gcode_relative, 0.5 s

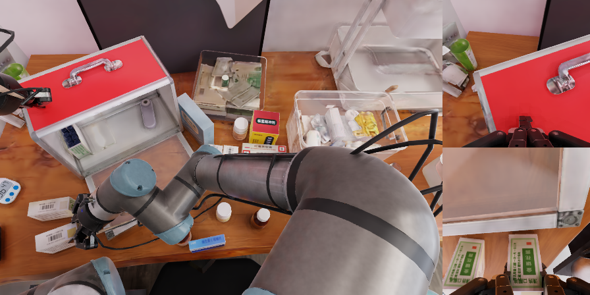R 195 352 52, -22 67 -71, -95 -31 0, 33. L 442 383 261, 48 7 -87, 13 -99 -1, 0. Camera 79 -3 753, 45 -3 -89, -3 -100 2

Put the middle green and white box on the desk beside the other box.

T1 G91 G1 X0.9 Y-2.5 Z14.4 A0.0 B0.0 C-0.2 S49.8
T2 G91 G1 X0.0 Y0.0 Z-0.4 A0.0 B0.0 C0.0 S0.0
